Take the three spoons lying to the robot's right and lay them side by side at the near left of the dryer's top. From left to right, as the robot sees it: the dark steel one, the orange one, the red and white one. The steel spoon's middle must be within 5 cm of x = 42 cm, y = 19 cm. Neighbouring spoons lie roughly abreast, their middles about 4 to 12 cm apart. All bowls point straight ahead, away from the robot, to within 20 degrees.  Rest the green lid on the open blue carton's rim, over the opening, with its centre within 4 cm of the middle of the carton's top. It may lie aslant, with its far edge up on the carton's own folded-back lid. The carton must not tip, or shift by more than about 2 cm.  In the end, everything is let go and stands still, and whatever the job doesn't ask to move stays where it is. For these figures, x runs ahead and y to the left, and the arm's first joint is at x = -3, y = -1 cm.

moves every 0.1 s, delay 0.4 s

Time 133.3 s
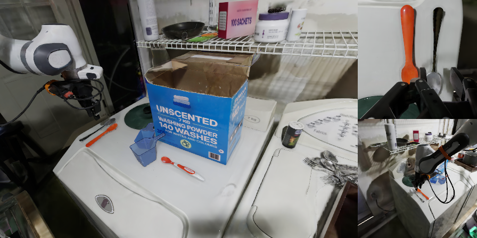C534 R410594410498600509417493555034e379475305

R560500438506469498500
R560499442506469498500
R559499444506468497500
R561499446507468497500
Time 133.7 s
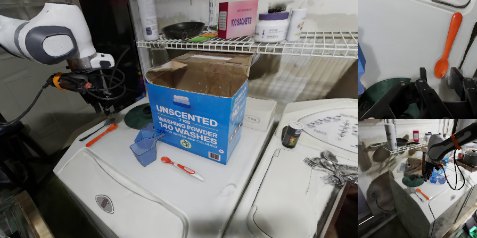C534 R430588394495599512405492529034e376474294

R563499448507468496500
R566498451506468496500
R569498455506468496500
R573501458506468496500
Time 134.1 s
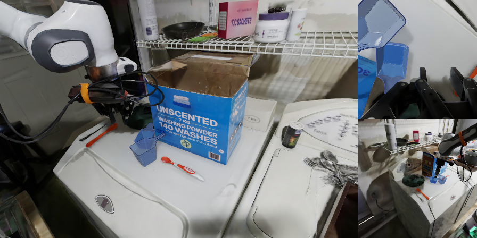C534 R450588377492598517400492497034e379474289

R576504461506469496500
R578507462505469495500
R579508462505469495500
R574520468504470495500
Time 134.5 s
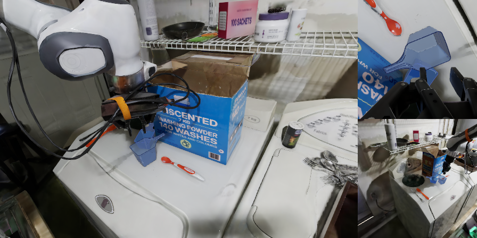C534 R469587361489597522407498464034e384474289

R569531473504472495500
R549542486501480496500
R531548496499487498500
R516541503498494499500
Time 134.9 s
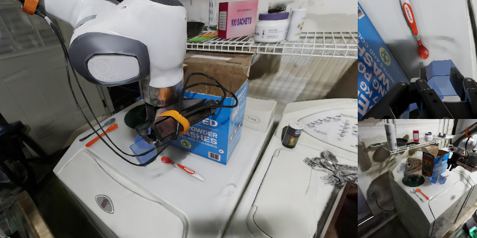C534 R489587348486595527423507437034e393476297

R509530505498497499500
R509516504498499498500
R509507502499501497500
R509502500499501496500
